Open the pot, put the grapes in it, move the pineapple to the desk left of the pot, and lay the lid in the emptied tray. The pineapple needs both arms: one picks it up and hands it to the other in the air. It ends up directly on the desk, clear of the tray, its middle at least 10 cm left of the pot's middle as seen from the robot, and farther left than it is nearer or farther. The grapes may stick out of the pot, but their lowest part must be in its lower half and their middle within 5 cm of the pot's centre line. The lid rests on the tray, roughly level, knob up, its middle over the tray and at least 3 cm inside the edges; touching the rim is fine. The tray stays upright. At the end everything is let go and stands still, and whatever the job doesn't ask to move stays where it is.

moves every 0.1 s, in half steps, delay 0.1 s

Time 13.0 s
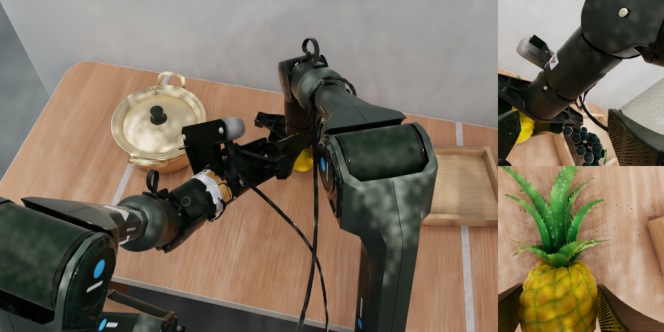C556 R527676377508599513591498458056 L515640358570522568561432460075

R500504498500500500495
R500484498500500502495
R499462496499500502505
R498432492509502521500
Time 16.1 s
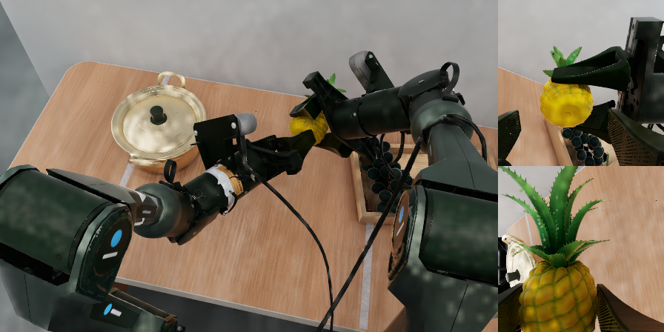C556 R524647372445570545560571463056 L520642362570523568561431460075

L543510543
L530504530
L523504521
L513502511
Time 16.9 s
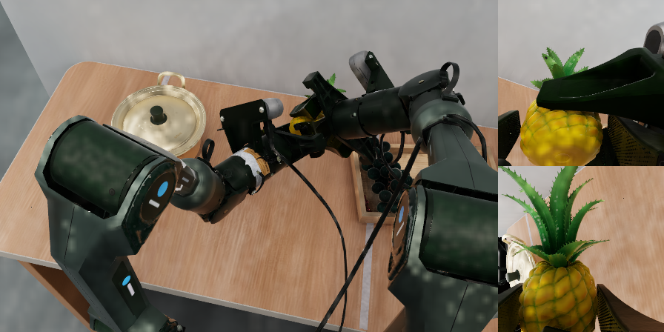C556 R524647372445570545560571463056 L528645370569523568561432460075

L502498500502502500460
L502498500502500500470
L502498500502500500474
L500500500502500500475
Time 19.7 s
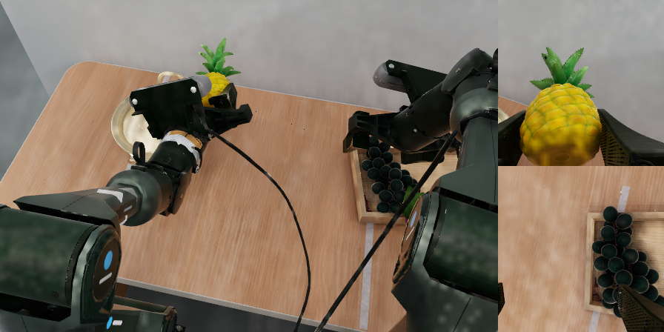C556 R553649361474593527596527502096 L486637381523527593591461489056

R563524506488464456500 L343504497496458536490
R549516507492474467500 L345508503494464536490
R539512507494480475500 L347510511495470538490
R524508507496488484500 L353518520494480534490
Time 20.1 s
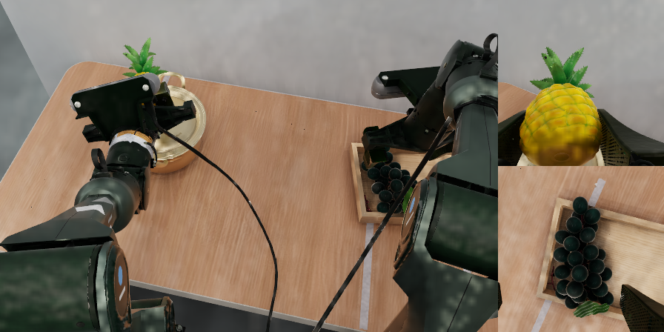C556 R562652360491598518598506519099 L459637381494530595597479513056

R512506509498494492500 L356530527493488532490
R506504509 L364544523493496524490
R504504509 L370554516492502518490
R504504507 L390580505494506508490
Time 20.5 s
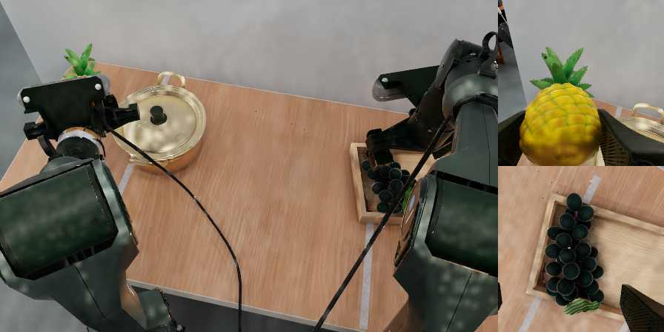C556 R564652360494598517598502522099 L437643385481533592598497521056

R504506507 L407602499494508501490
R503504505 L439610496498506499490
R503502503 L460608497
R501500504 L481584498
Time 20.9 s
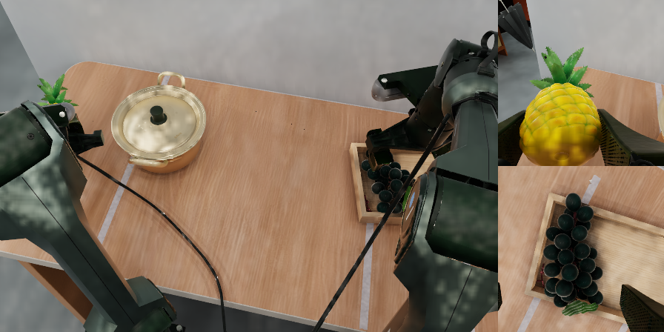C556 R564653361494598517597502523099 L418662384482539590598499520056

L488562501
L490538502505498503490
L490526502505496503490
L492512502
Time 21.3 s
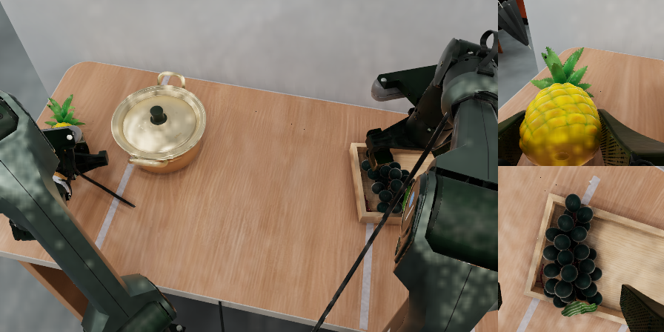C556 R564653361494598517597502523099 L418673384483538591598500518056

L494506499
L495506497
L496504499
L498504499
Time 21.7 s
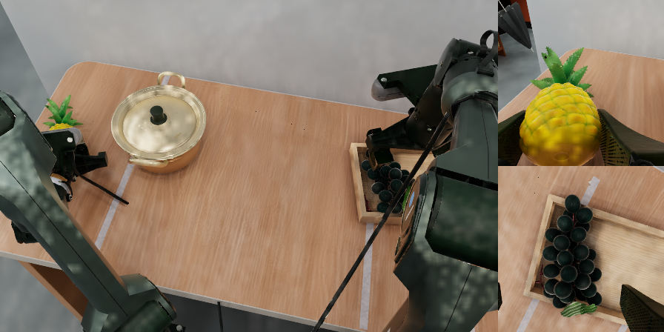C556 R564653361494598517597502523099 L417674384482537591598501519056

L498504499
L498504499
L498504499
L500504498
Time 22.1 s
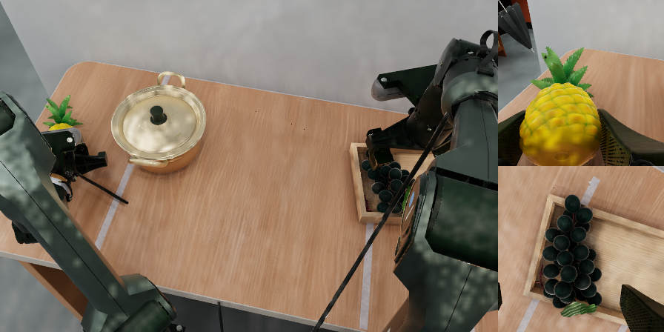C556 R564653361494598517597502523099 L417674385482536591598501519056

L500504498
hold
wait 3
L501502498500500498525
L500502498500500498525
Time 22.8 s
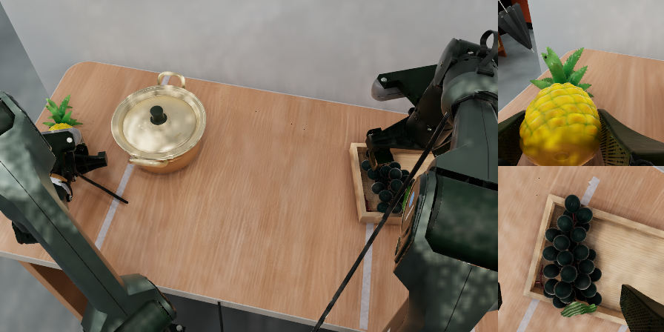C556 R564653361494598517597502523099 L417674385482536591598501519058

L500502500498500500518
hold
L502496501
L500494502
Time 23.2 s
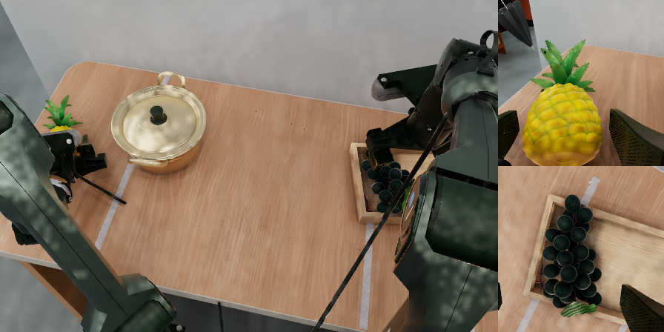C556 R564653361494598517597502523099 L416675384482538591598501520079

L500494502
L501478498498502500500
L502460491494500499500
L509430484487502495500
L515412478482504492500
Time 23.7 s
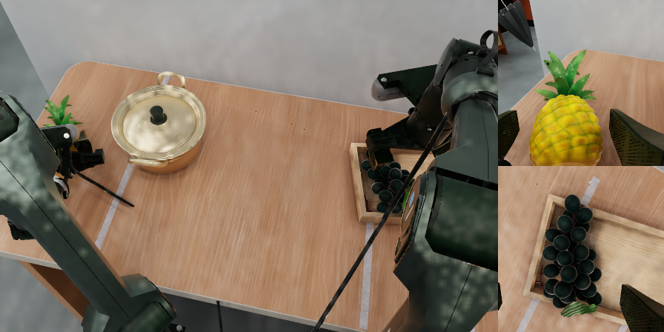C556 R564653361494598517597502523099 L416670384481539590598502520079

L509402486475498498500
L498398499471490509500
L491400514472476519500
L493406524473466525500
